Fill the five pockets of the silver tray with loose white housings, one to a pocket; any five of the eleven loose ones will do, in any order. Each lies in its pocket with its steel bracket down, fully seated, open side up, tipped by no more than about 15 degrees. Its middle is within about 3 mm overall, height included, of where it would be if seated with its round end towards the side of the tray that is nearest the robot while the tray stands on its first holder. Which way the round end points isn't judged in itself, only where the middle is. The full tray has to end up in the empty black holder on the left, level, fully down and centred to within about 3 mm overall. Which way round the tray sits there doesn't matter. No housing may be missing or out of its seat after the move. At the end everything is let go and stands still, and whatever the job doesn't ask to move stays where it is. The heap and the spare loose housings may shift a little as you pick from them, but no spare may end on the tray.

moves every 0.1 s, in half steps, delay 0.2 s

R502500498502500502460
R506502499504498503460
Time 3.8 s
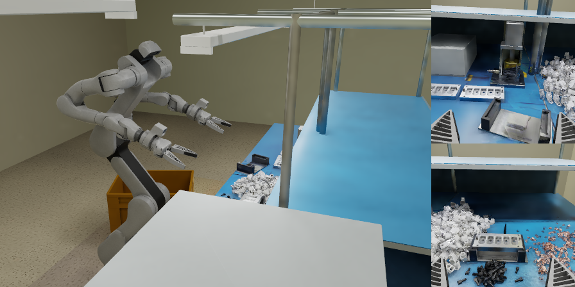C520 R472663634588534466464501407119e329615711 L516665755587536466465497406119e360613801

R513500496506496503469
R517500494507496505495
R525498494511494510500
R534498491514492512500e555610442
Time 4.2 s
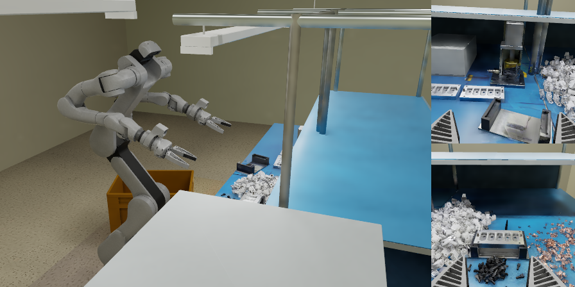C520 R473665633587539469465503406070e332623707 L516665755587536466465497406119e360613801

R548496489518490515500e622668403
R561496485522486517500
R566492490518482515500e660642287
R554482494514486514500e607574249
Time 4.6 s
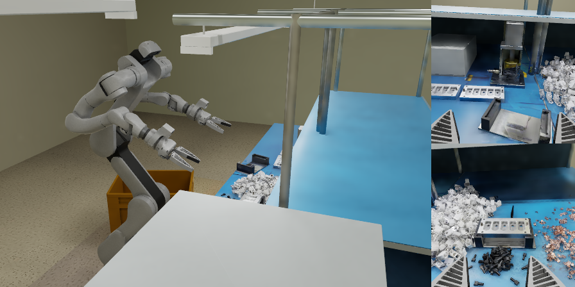C520 R478668631583551478469510405070e342640697 L516665755587536466465497406119e360613801

R548490489512482528500e586512183
R545486497506476539500e574444133
R543480498502470551500e581374096
R539474494497468562500e601304084
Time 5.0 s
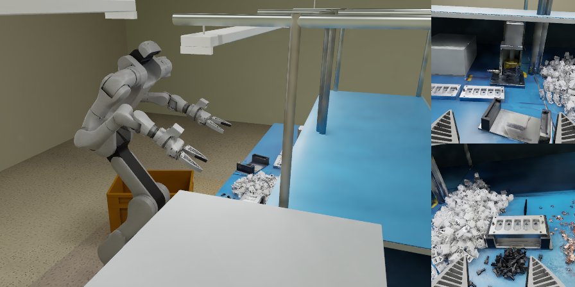C520 R487668633582556488474517405070e358654672 L516665755587536466465497406119e360613801

R530474486493468570500e622244106
R512482472490478565500e611246179
R505484454484484564500e616222238
R507482453483490556500e610224306
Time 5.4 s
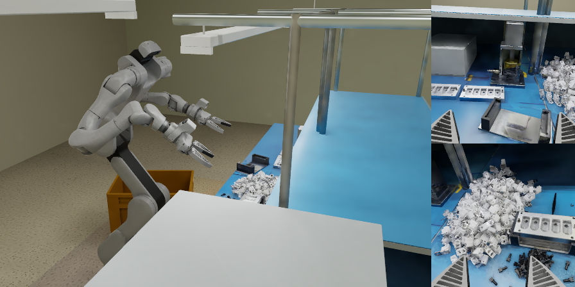C520 R495666642575566504490518402070e365643635 L516665755587536466465497406119e360613801

R511478453483492546500e603254366
R517476452483496532500e591330419
R528460450484498514500e573412460
R535454471491498505500e567480482
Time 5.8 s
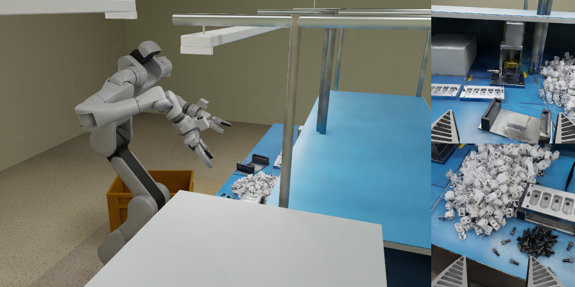C520 R494669641549587508496511401070e382611605 L516665755587536466465497406119e360613801

R537452483494494501500e568504490
R539452494496492499500
R530466503498494502500
R522476503e532474491
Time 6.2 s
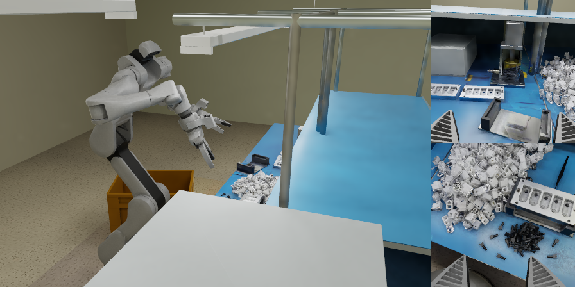C520 R496666638543590506498508400070e391605601 L516665755587536466465497406119e360613801

R523470493
R513484496
R504496499
hold
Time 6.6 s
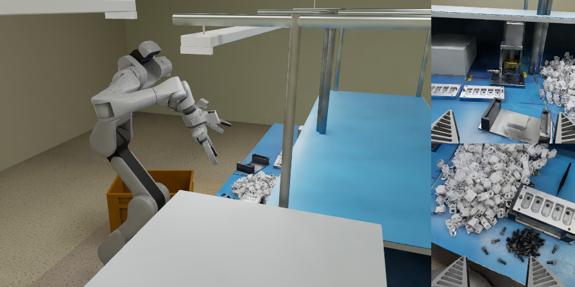C520 R499663639542590507500507400070e397603600 L516665755587536466465497406119e360613801

hold
R506500503500500502460
R507500507500500502460
R522488515498502500479
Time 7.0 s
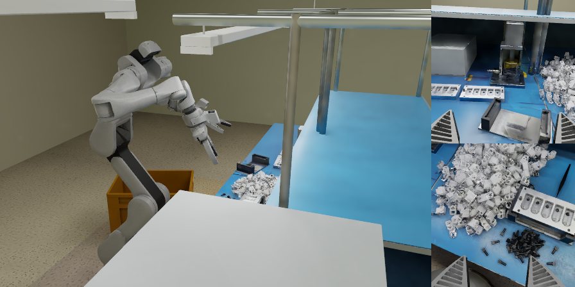C520 R499664639541591506500507400061e397603600 L516665755587536466465497406119e360613801

R521492523
R548468530497504495500
R555476541498504498500
R569468549496506497500
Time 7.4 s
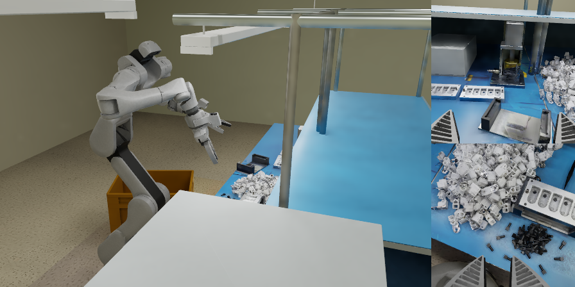C520 R499667644537593507499508400029e402598599 L516665755587536466465497406119e360613801

R574462546495506495500e582420504
R567460540495504493500
R548472533499502496500
R526492528500502502500
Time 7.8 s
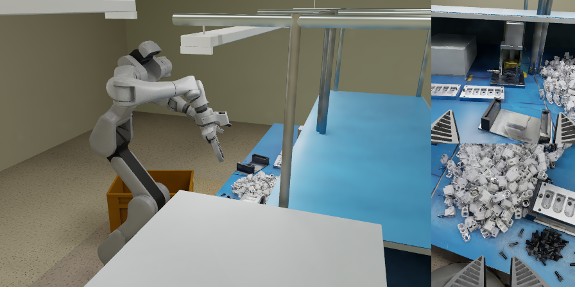C520 R508667653535594504495506400029e414588599 L516665755587536466465497406119e360613801

R518498525
R519494521500502502500
R511498518e523468508
R510498514e517464507
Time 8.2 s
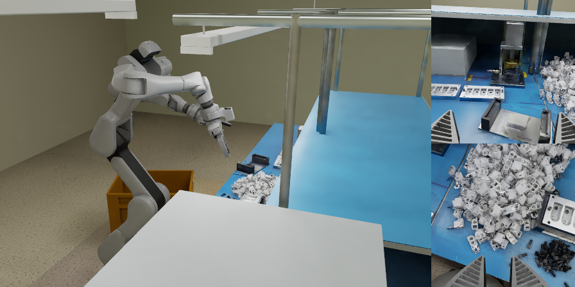C520 R513665658535594503493505400029e423582601 L516665755587536466465497406119e360613801

R514490512
R512492512500502500500
R506500513
R507500509e513464508
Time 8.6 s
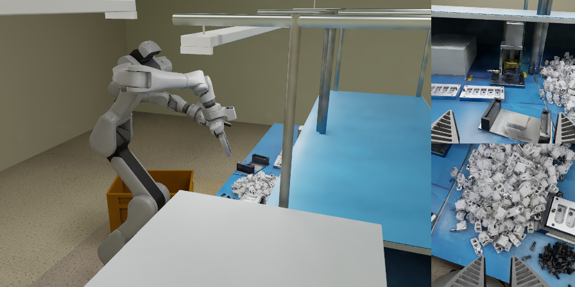C520 R515665661534594502493505400029e427576603 L516665755587536466465497406119e360613801

R505502509e513456510
R515484506
R508490503
hold
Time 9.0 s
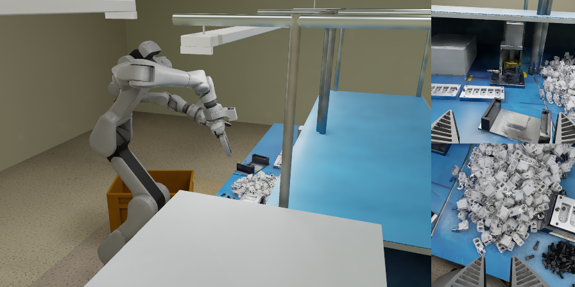C520 R516665662534594502492505400029e429572604 L516665755587536466465497406119e360613801

hold
hold
hold
R500504500
R500508498502498502500
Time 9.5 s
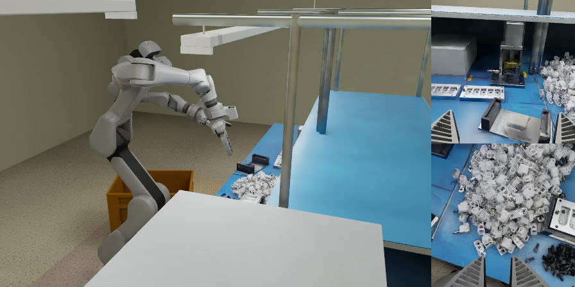C520 R517665662534594502492505400029e429572604 L516665755587536466465497406119e360613801

R501514494504494501500
R501518492504490501500e492480499
R500522488504484501500e488482498
R514506486503478496500
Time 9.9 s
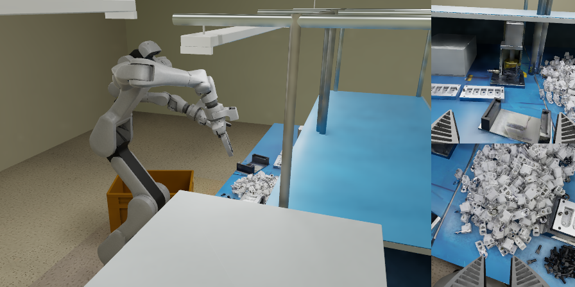C520 R516667662533594505494507400029e428572604 L516665755587536466465497406119e360613801

R505520481507472497500
R499532480510466498500
R497536479512464498500
R497538479511466496500
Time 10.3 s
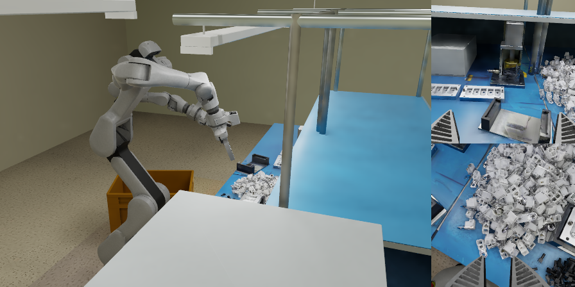C520 R519671660534592518516513402029e425573602 L516665755587536466465497406119e360613801

R495538479511466494500
R495536481513466494500
R495536481513466492500
R502534484514466488500e479546495
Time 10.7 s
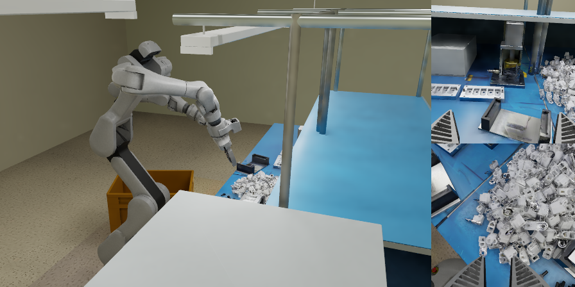C520 R519676657532589532539519410029e421579601 L516665755587536466465497406119e360613801

R500538484514468486500e478548497
R498542484514468486500
R498542484513468484500
R500542484513470482500
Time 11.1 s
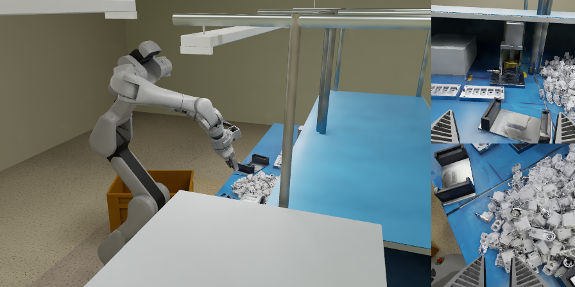C520 R520683653530581551565522427029e417588600 L516665755587536466465497406119e360613801

R500548486513472482500
R500550486511474483500
R497540493507482491500
R501532504503492496500
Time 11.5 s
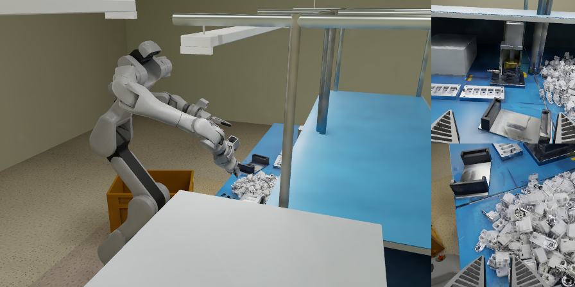C520 R521690650529572563581518444029e417595601 L516665755587536466465497406119e360613801

R502528510
R502524510
R503518509500498498500
R505514507e503520505
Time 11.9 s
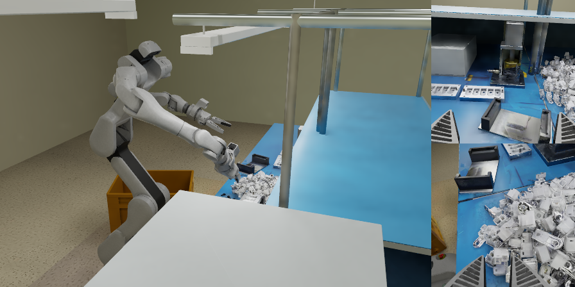C520 R521694651527570565583517447029e420599602 L516665755587536466465497406119e360613801

R503514505
R493522503
R495520503
R499516504
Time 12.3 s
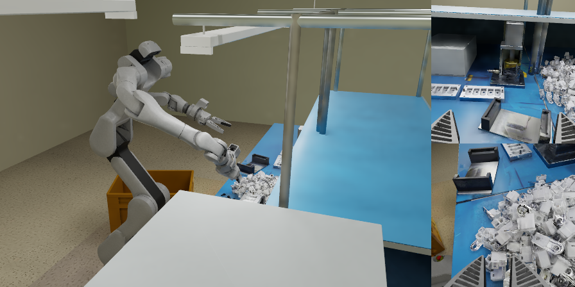C520 R523695653528570566583516447029e421601603 L516665755587536466465497406119e360613801

R500512502
R500506502
R502504500
R500504500
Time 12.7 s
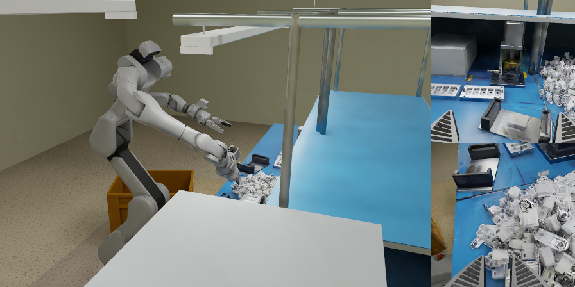C520 R522698653528570566583517447029e421602603 L516665755587536466465497406119e360613801

hold
hold
hold
hold
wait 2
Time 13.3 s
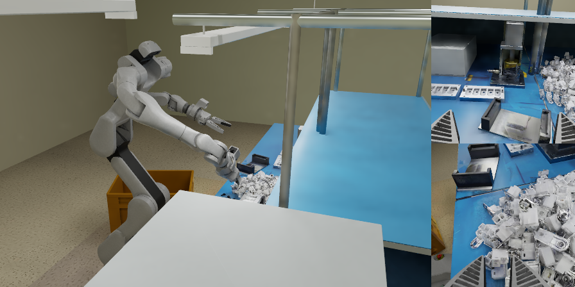C520 R523698653528570566583517447029e421603604 L516665755587536466465497406119e360613801

R502504502
R503506507
R505508507
R505508507
R503508507
R503506509
R505506509
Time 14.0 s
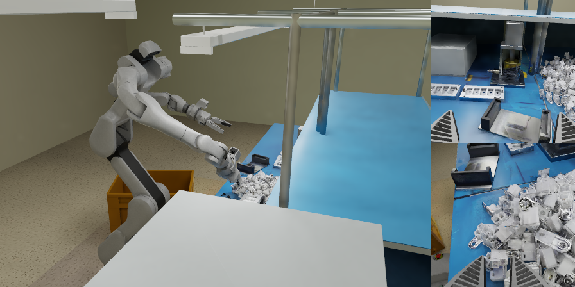C520 R523700654528570566583516447029e422603604 L516665755587536466465497406119e360613801

R505506509
R505506509
R505506509
R505506509
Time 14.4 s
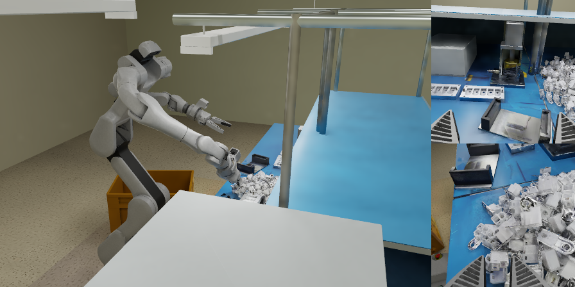C520 R524701656527570565584516448029e423604605 L516665755587536466465497406119e360613801

R503504507
R505502509
R505504509
R505504509
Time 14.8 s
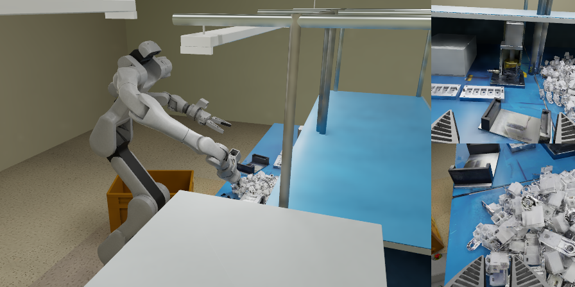C520 R524703657527571565584516448029e424605605 L516665755587536466465497406119e360613801

R505504509
R505504509
R503500507
R504498503
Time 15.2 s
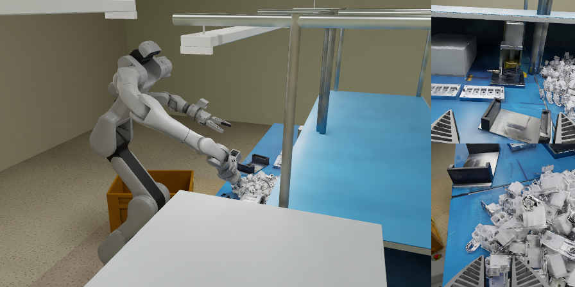C520 R525704658527571565584516448029e424606605 L516665755587536466465497406119e360613801

R504498503
R502498502
R501496504
hold
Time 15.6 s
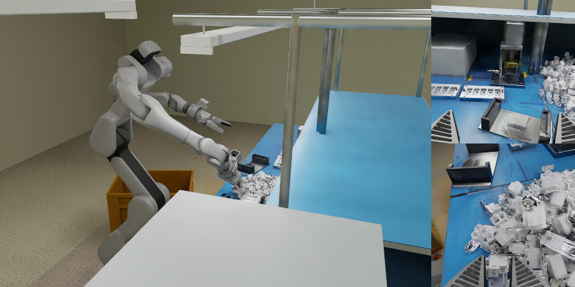C520 R525704658527571565584516448029e425606606 L516665755587536466465497406119e360613801

hold
hold
R500500500500500500487
R500500500500498500487
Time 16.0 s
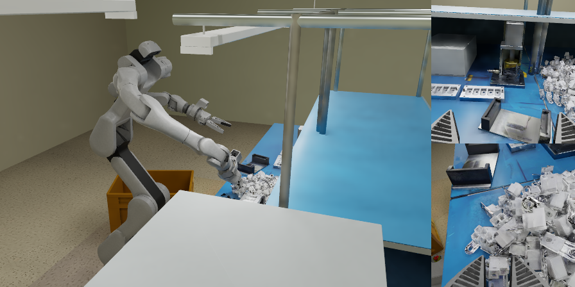C520 R525704658528570566583516447029e425606606 L516665755587536466465497406119e360613801

R500500500500498500493
R500500500500500500494
R500500500500500500494
R509486497500500498504
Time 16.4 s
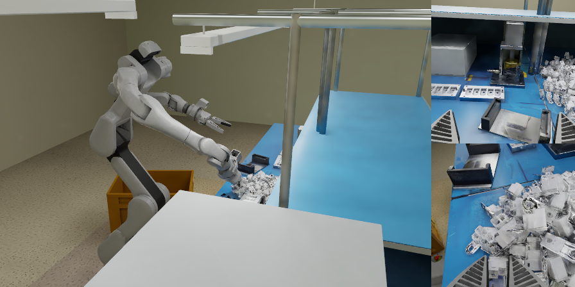C520 R525704658527570566584517448023e425606606 L516665755587536466465497406119e360613801

R515470494499500496500
R513462494
R507464495
R503470492495494493500
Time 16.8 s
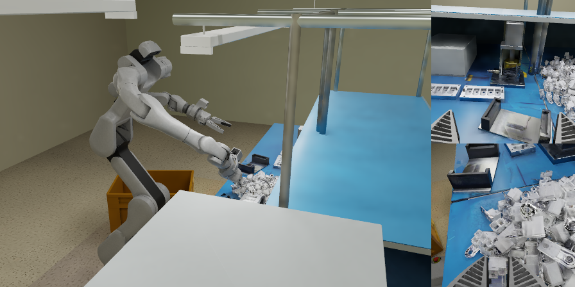C520 R526701658528570566584516448023e425605605 L516665755587536466465497406119e360613801

R503474490490486488500
R504480488487480482500
R504484486483476479500
R502488484483474477500
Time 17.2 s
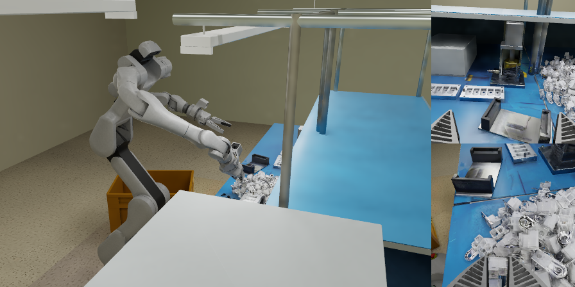C520 R527695657529571565588508452023e424602604 L516665755587536466465497406119e360613801

R506486485483472477500
R505490481481472477500
R505490481481472477500e498502500
R507492481481472477500e498504500
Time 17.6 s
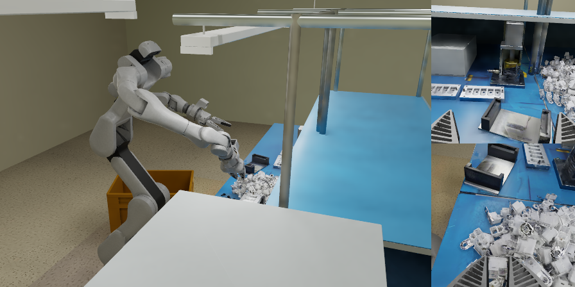C520 R528693655528574561595489470023e423600604 L516665755587536466465497406119e360613801

R501500482483472479500
R501498482483472481500
R505494483481472479500
R509492483481472479500
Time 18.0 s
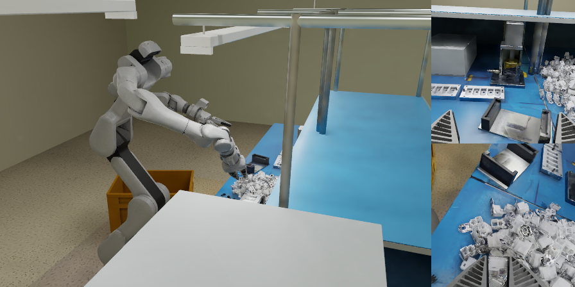C520 R529692652528577557595471492023e424600604 L516665755587536466465497406119e360613801

R511490483483472479500
R511490481481470479500
R511490481481470479500
R511490483483470479500
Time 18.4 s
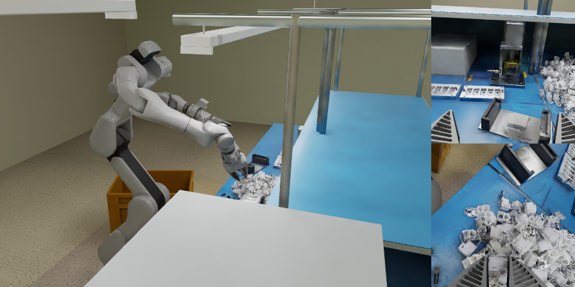C520 R529691649528580553590458516023e425600604 L516665755587536466465497406119e360613801

R509492483483470481500
R509492483481470481500
R511490481481470481500e515506508
R509490481483468481500e517508509
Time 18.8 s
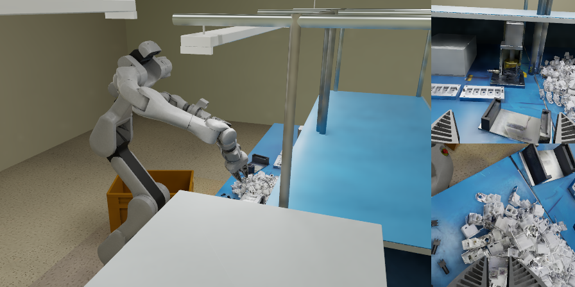C520 R531690645528583549577450540023e428599605 L516665755587536466465497406119e360613801

R498508484484468485500
R500504486482468485500
R504500486482470485500
R505496483482468485500
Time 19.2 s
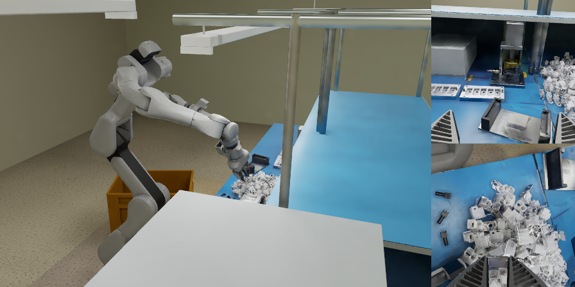C520 R532688642529585545558447562023e432599607 L516665755587536466465497406119e360613801

R509492481482468485500
R509492483482468485500
R508492485482468485500
R506492485482468485500
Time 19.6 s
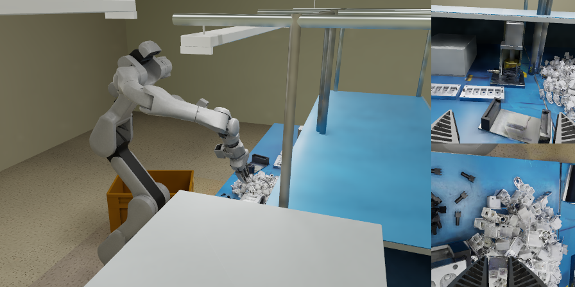C520 R534688638529587539533452581023e435598608 L516665755587536466465497406119e360613801

R508492487482468485500
R508492485482466485500
R509490483482466487500
R508490485482466487500
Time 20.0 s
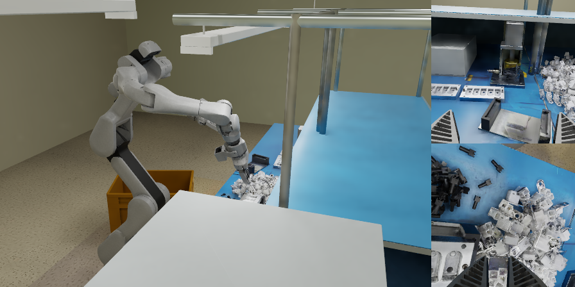C520 R535688635529589535512460591023e437596609 L516665755587536466465497406119e360613801

R510490485482466487500
R511492483482468487500
R513490482482468487500
R513492482482466487500
